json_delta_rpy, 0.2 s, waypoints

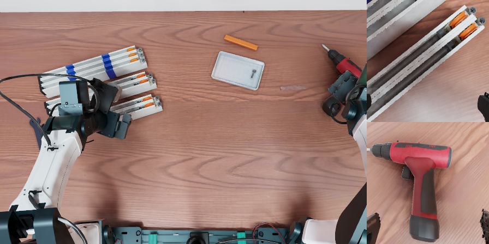R 378 -426 137, 55 -42 -73, -67 -73 -9, 87. L 328 236 111, 46 -20 -86, -36 -93 3, 90. Camera 21 10 900, 34 4 -94, 1 -100 -4

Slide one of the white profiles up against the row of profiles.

{"right": {"position": {"x": -6.7, "y": 3.7, "z": -19.3}, "rotation": {"roll": 0.5, "pitch": 3.2, "yaw": 0.5}, "grip": 0.91}, "left": {"position": {"x": -12.8, "y": 16.8, "z": -9.0}, "rotation": {"roll": 1.8, "pitch": -1.3, "yaw": 16.0}}}
